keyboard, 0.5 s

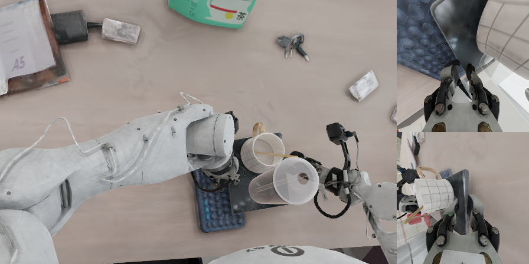R 447 808 183, -58 65 48, 76 65 5, 19. L 298 821 126, 50 84 -21, 84 -53 -14, 14. Camera 873, 25 93 27, 97 -26 0

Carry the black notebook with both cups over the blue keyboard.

R> d49 w5 q1 x4 L> d50 q1 x5
